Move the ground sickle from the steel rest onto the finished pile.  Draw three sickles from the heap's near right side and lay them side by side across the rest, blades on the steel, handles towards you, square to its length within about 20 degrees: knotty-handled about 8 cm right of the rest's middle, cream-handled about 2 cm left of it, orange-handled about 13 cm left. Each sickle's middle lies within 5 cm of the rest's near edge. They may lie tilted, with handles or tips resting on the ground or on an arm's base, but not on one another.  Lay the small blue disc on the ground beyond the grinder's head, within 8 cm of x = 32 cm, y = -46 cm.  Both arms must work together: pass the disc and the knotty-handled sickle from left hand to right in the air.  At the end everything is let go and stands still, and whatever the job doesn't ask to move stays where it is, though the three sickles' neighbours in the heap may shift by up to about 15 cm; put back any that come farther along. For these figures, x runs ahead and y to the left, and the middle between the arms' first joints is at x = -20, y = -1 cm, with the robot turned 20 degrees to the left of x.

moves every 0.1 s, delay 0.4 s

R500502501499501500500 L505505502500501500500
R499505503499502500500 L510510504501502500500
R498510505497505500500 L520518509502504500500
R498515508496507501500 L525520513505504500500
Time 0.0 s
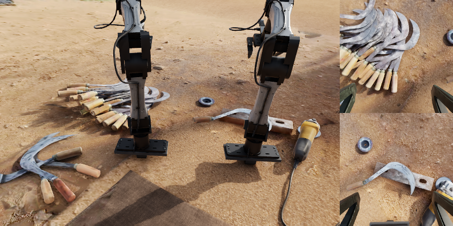C533 R597589499503589546600500493098 L465589509501587549600502494098

R497518510495509501500 L528519517508504499500
R499518511495510501500 L528518520510503499500
R499518510495510500500 L528517523510503499500
R499517510496511500500 L528517524511503499500
R499518510496511500500 L528517525511503498500
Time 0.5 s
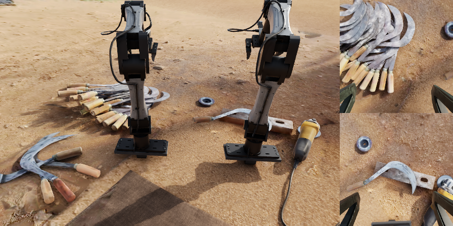C533 R596593501504590542599500489098 L473599509506589545599501486098

R499517510496511501500 L528518524511503498500
R500518510496511501500 L529516525511503498500
R499518510495511501500 L530516525511503498500
R498518509495510501500 L531517526510503497500
R498518510495510500500 L531521526509503497500
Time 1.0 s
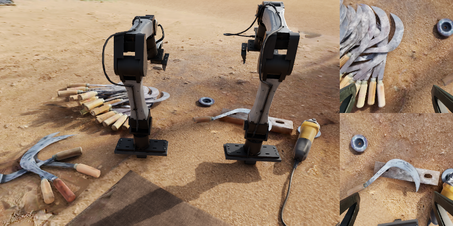C533 R595600504508593535598500478098 L486613515510587548597501477098

R498518509495510500500 L531523526508503497500
R498518508495511500500 L531522526508503497500
R498519508495511501500 L532521526509504497500
R499519508495511501500 L533521526509504497500
R498519508495510501500 L533521525509504497500
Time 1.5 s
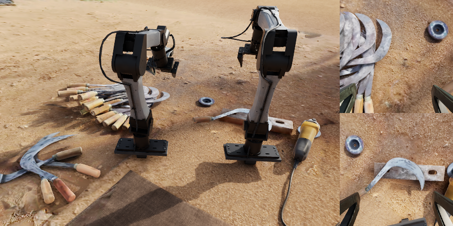C533 R594605508509595529595500469098 L497623519515585551596501471098

R498520508495510501500 L534521526509504497500
R497519507495510501500 L533521525509504496500
R498519507495510501500 L534521525509504496500
R497520507495510501500 L534521524508504496500
R497519507495510501500 L535521524508505496500
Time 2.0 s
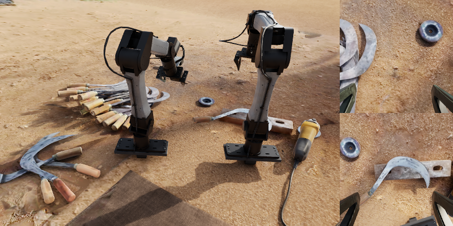C533 R593612512510597522590501457098 L511636526521583553593501462098

R497519507495510501500 L535521524508505495500
R497519507494510501500 L534522523508505495500
R498514504496507501500 L535522523508505495500
R499507502498505500500 L537522522508506495500
L538521522508506495500
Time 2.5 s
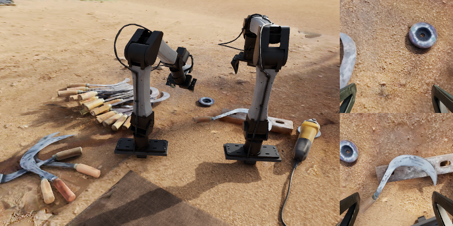C533 R591618515509598517586501448098 L522647531526580554590501456098

L539518524508506494500
L531504523509504494500
L530500523509504494500
L529498522509504494500
L530503521508505495500
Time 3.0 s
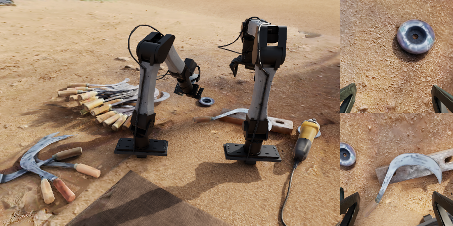C533 R591622516509599513582500443098 L532661535530579553587501450098

L523502516506504496500
L520501513505504496500
L519498514505504496500
L521498514506504496500
L520500512505504496500
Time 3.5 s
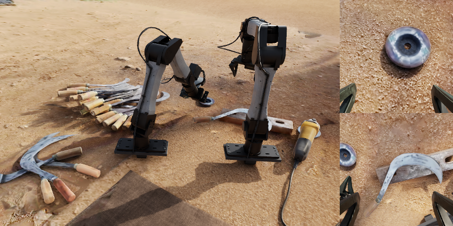C533 R591622516509599513582500443098 L540666540534576555585501447098

L518500510505504497500
L517500510504504497500
L517499511504504497500
L517499511504504497500
L515497509504504497500
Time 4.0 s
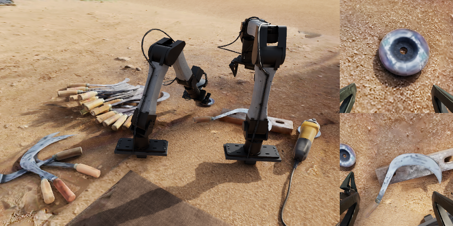C533 R591622516510599513582500442098 L543669542536575556584500446098

L513496507504503497500
L511495507504503497500
L511495506504503497500
L510495506503503497500
L509496506503502498500
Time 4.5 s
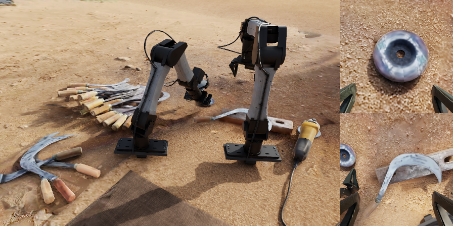C533 R591622516510599513582499442098 L545670543537574556583500445098

L508497505502502498500
L506497504
L503498502
hold
hold
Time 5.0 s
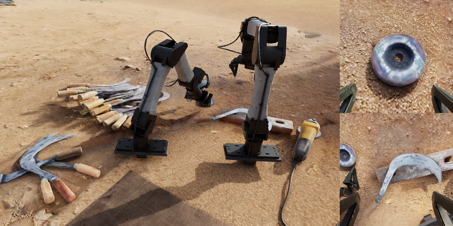C533 R591622516510599513582500442098 L547670544539572557582500443098

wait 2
L501503501
L502505502
L504510504
L506513506
L508512508
L508510509
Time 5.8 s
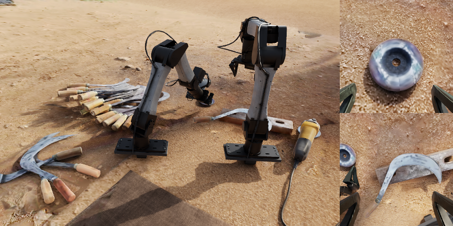C533 R591622516510599513582500442098 L548670545540571557582500443098

L508506510
L508502510
L507502510
L507502509
L503504505
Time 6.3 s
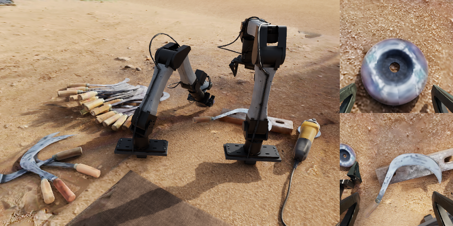C533 R591622516510599513582500442098 L551675548540572557582500442098

L499505500
L497506496498499502500
L496507495497499502500
L496506496498499502500
L496506496498499502500
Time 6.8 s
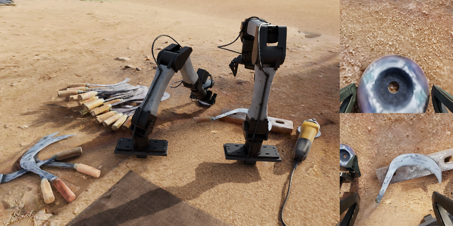C533 R591622516510599513582500442098 L555674553542569559582500442098

L496506496
L497505497
L498505497498499501460
L498504497499499501460
L498503498499500501460
L498503498499500501460
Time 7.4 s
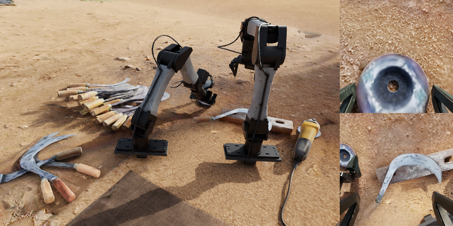C533 R591622516510599513582500443098 L555674552541570558581500442098

L498503498499500500460
L498497498
L498490498
L499478497
L499465496
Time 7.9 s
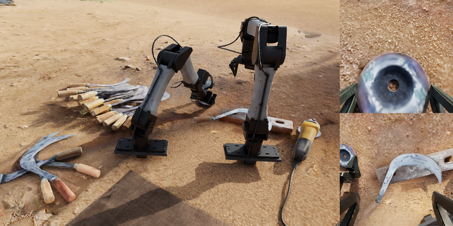C533 R591622516510599513582500443098 L554674552541571558582500442093

L503457490500502499490
L509450487504503497490
L517448482508505494490
L522451477510507492490
R499504502499501501500 L524454475511507491490
R498507504498503501500 L526454477512508489490
R497515508496506503500 L528450479513508488490
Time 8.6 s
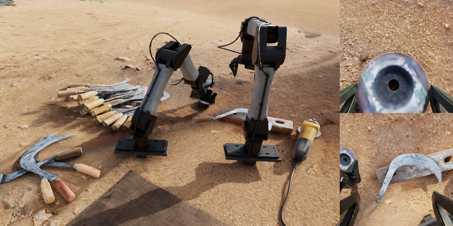C533 R591622516510599513582500443098 L555669546540574554580500440093

R495522510495510504500 L529446481514507486490
R494526511494512505500 L530445481515507485490
R493527512495514506500 L530446480515507485490
R494517510498511505500 L523452490513505487490
R494515509498510504500 L521453493512504487490
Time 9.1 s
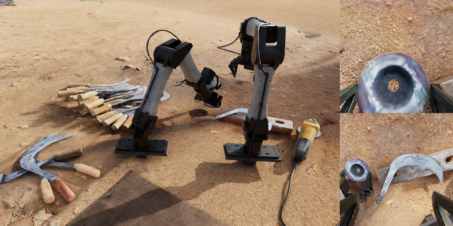C533 R591625518509599510580499440098 L561665530548572551573500431093

R494513510499510504500 L520453495511503487490
R495515510498509504500 L519454492511503487490
R496513507498507504500 L517456496510502488490
R496511506499507503500 L516457497510502488490
R497508506500506503500 L514458500509501489490
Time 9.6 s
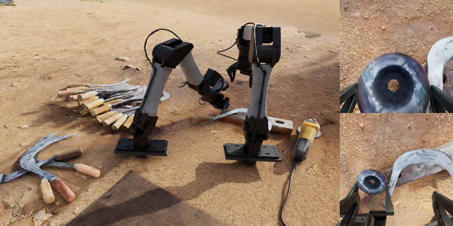C533 R589632521506600503572498430098 L567661521557565550566500425093

R497508506500506503500 L513459500509501489490
R497509506499505503500 L514459500509501489490
R497510505499505503500 L513459500509501489490
R498509505499505503500 L512460501508501489490
R498509504499505503500 L511460501508501489490
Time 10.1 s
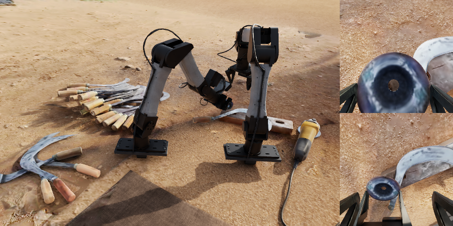C533 R588636523503600501567499426098 L571658516561562550563500423093

R498508504499504502500 L511460501508501489490
R499506503499504502500 L510461503508500489490
R500504502500503501500 L510463505508500490490
R500503502 L509463507507500490490
R500503501 L508464507507499490490
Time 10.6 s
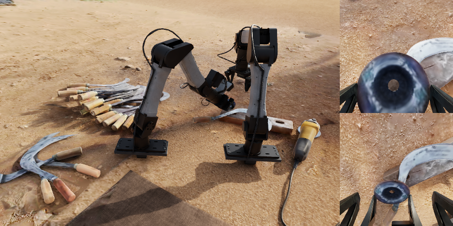C533 R587639524501600499564499423098 L572656513563560549561500421093

R500503501 L508464507507499490490
R500503500 L508464507507499490490
R500503500 L507467507507500491490
R500503499 L505478505505500494490
R500503499 L502491503502500497490
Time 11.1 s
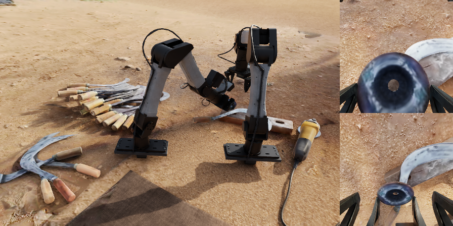C533 R587639525501600500563499422098 L573655512564559549561500421093

R500502499
R500502498 L499504500
R500502498 L499505500
R500501498 L499505499
R500501498 L499504500
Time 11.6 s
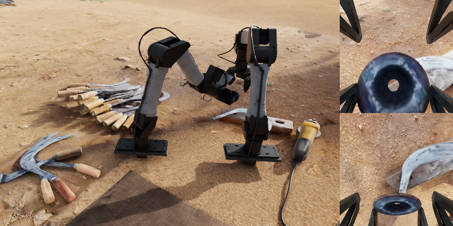C533 R587639526500600500562500422098 L575646514569550553561500421093

L499504499
L499504499
L500504499
L499504499
L499504499
R499502498 L499504499
R497504497 L500504499
R494509495499500501500 L499504499
R491510495 L499504500
R487509495 L499504500
R486507496 L500503500
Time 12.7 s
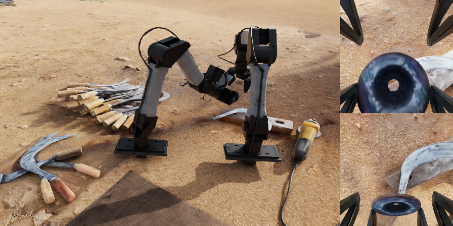C533 R587642524500600497562498422098 L575646514569550553561500421093

R486502498504500501500 L500503499
R488497499505500501500 L500503500
R488492499506501501500
R488490498506501501500
R490489499506500500500
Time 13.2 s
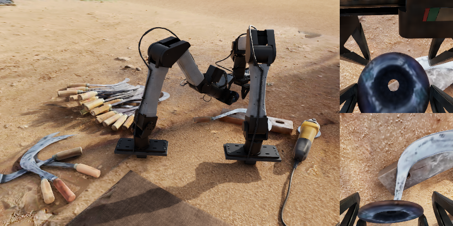C533 R583649520499600492563495422098 L575646514568550553561500421093

R494489501505500500500
R497489503504500500500
R499489503504500500500
R499489503504500500500
R499489503504500500500
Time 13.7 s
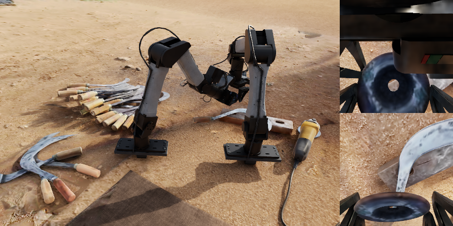C533 R580650518499600494562496422098 L575647514568551552561500421093

R499489503504500500460
R499492503503500500460
R499495501501500500460
R498496501501500501460
R498496501501500501460
R498497501 L500500500500500501514
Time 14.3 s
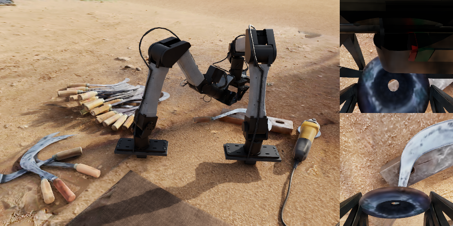C533 R580648519499600497562498422090 L576647514569550552561500421093

R499497501 L500500500500500501506
R499497500 L499501500500500501505
hold
hold
R501503500
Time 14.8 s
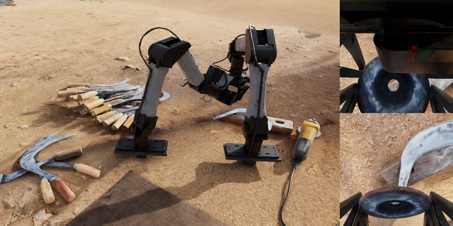C533 R580647519498600497562499422090 L576647514569550552561500421097

R507502505 L496500496
R513501509 L491502492
R524501516 L482504486499500501500
R534505521 L475505480497501503500
R541511515497499499490 L479495481495502506500
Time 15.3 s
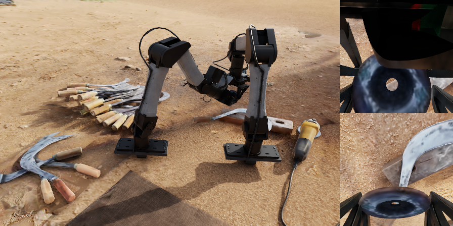C533 R579646519498600499562500422090 L575647514568551552561500421097

R543514506496498499490 L485488484492504510500
R544515495495497499490 L487490485489505514500
R546514492496496498490 L488494485486506518500
R547515491497496498490 L487499483485507521495
R548516491497496498490 L484503481483507523495
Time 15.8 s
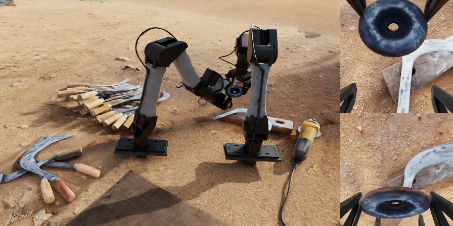C533 R591644526498600502560503420090 L567651508563559550561501421097

R548517491497496498490 L482508480483507524484
R548518491497495498490 L481515480482507525486
R549519492498495498490 L481524480481507527475
R549517493498495497490 L480529479481507528482
R550516494499496497490 L480526479481507528474
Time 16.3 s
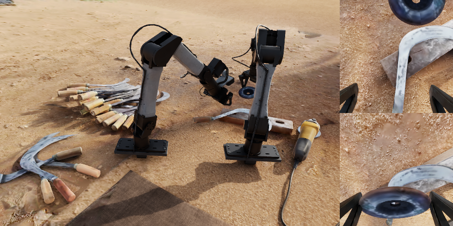C533 R608644523498600502559503419090 L566646506552577537557501418088

R550515495499496497490 L480522479482507527483
R550516495499496497490 L482515482486505520490
R550516494499496497490 L483511483490504514500
R550516493499496498490 L485507485494503509500
R550516492499496498490 L491504489496503505500
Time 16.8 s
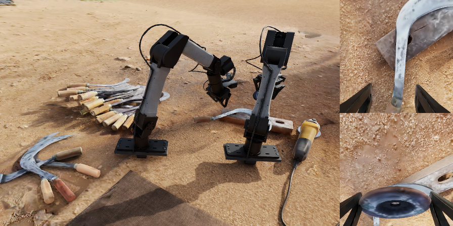C533 R626647519499600502559502420090 L564652504528594519552501415047

R550517492498496498490 L495503492497503503500
R549517491498496499490 L497502493498502502500
R548518490497496499490 L497502495498502502500
R546518488497496500490 L499501496
R544522487496496500490 L499501498
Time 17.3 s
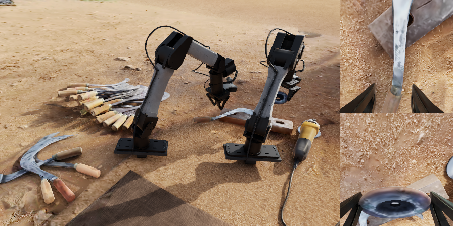C533 R645648517502600504559502420090 L560655501519598512550501414047

R542525488496496501490
R537530489496496502490
R531533490496496502490
R524532491496497502490
R514526493496497502490
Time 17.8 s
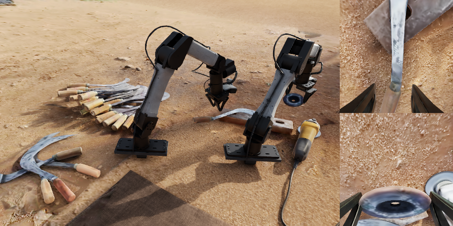C533 R663650515504600506560502420090 L559655499517598510549501413047

R512524495496497502490
R512523495497498502490
R513524494497498502490
R512525492496499502490
R510524492496499503490
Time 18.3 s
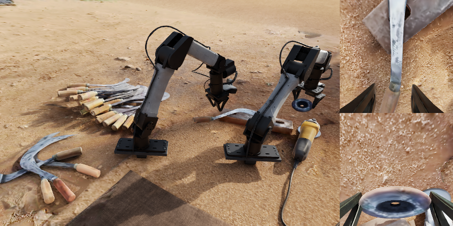C533 R672656514504600505561502421090 L559655499517598509548500413047

R509523493497499502490
R509523493497499502490
R509523493497499502490
R508522494497499502490
R505521493497499502490
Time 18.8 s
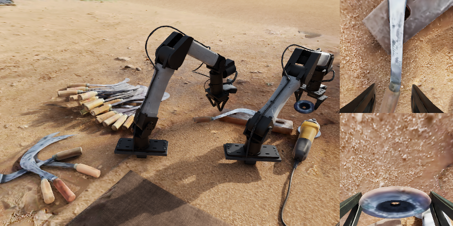C533 R676659514504600505562501421090 L560655499517598509548500413047

R503519493497499503490
R503517493497499502490
R503517493497499502490
R502518494497499502490
R502516494497499502490
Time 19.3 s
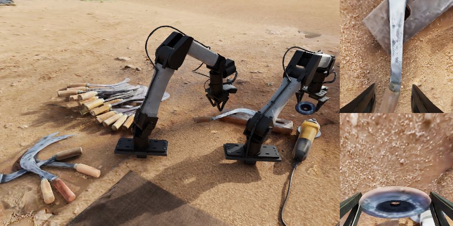C533 R677660514504600504562501421090 L560655499517598509548500413047

R502512496
R502504499
R502498501
R502496502
R500497501
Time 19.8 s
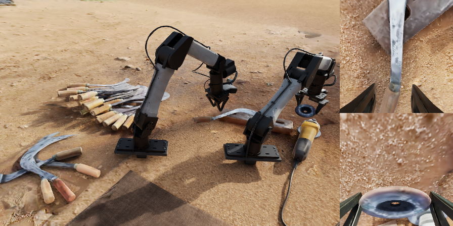C533 R678665512500600502562501422090 L560655499517598510548500413047

R500498501
R500498501
R500498501
R499498501
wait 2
L502505500
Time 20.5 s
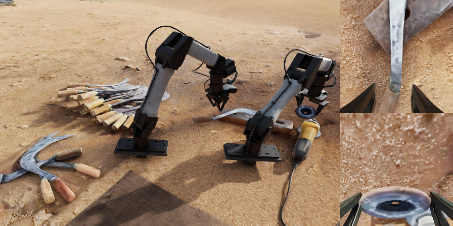C533 R678665512501600502563500422090 L560655499517598510548500413047

L504510501
R500501500 L507520502500501500500
R500503500 L509527502500502500500
R501507500499501501490 L509529502
R501511501499501502490 L507528500
R501516501498501503490 L504526498
R500521500497500504490 L501525497
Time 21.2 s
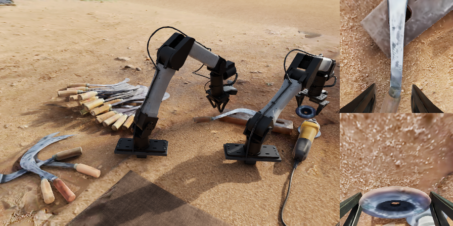C533 R678665512502600502563500422090 L561660500517598509548500413047

R498523499496500505490 L498520495
R497523499496500505490 L497514495
R497516498497500504490 L497508495
R496511497498501503490 L497506494
R496507497498501503490 L496506494
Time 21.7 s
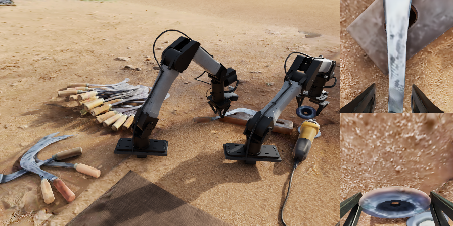C533 R680669513500600501563500422090 L564668502518598510548500412047

R497506498 L496506494
R497506498 L497503496
R496508498 L498502498
R496509498499500502514 L499501499500501500460
R497507498499500502508 L499500499500501500460
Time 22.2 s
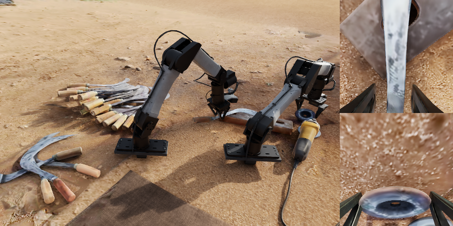C533 R680670513499600500563500422090 L563670501518598510548500412047

R498505498499500501508 L500499500500501500473
R499503500 L500499500500501500479
R499503500 L500499500500500500479
R499503500 L500499500500500500479
R499498499501500500500 L500493500
